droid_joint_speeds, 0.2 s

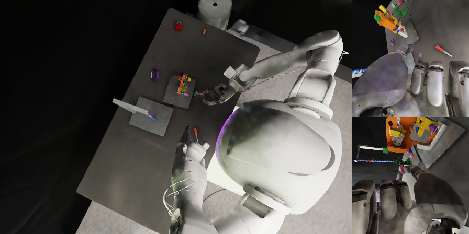R joints -20 -66 70 124 124 -26 -27, 315 -125 172, 92 36 -17, 21 -80 -56, 11, tips -47 -78 195, -45 -94 194, -29 -70 100, -9 -76 95, 8 -85 85. L joints 142 -25 -68 131 71 -29 -10, 304 61 173, 7 -82 -57, -18 55 -82, 22, tips -45 81 193, -43 110 192, -23 78 97, -4 79 90, 17 85 83. Camera 347 107 1089, 4 -9 -100, -90 -44 0

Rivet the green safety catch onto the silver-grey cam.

[-0.15, 0.03, 0.21, -0.04, -0.01, -0.12, -0.02, 1.00, 0.000, 0.000, 0.000, 0.000, 0.000, 0.000, 0.000, 0.000, 0.000, 0.000, 0.000, 0.000, 0.000, 0.000, 0.000, 0.00, 0.00, 0.00, 0.00, 0.00, 0.00, 0.00, 0.75, 0.000, 0.000, 0.000, 0.000, 0.000, 0.000, 0.000, 0.000, 0.000, 0.000, 0.000, 0.000, 0.000, 0.000, 0.000]
